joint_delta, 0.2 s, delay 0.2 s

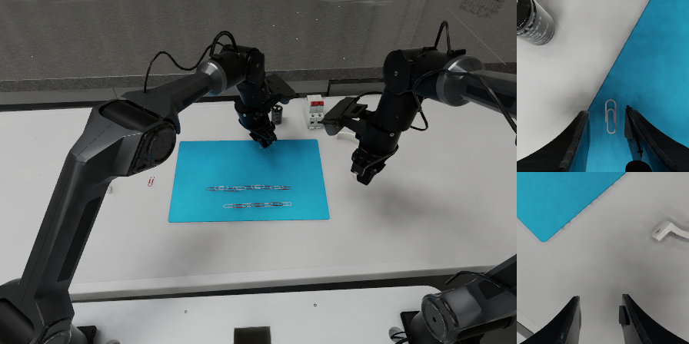R joints 11 88 -58 2 65 -37, 260 -222 99, -3 0 -100, 75 -66 -2, 26. L joints -37 139 -124 -9 62 28, 434 -37 29, 16 -25 -95, -88 -48 -3, 27. Camera -148 -5 596, 64 -2 -76, -4 -100 0

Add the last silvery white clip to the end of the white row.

R500500500500500500501 L500515523496469509501
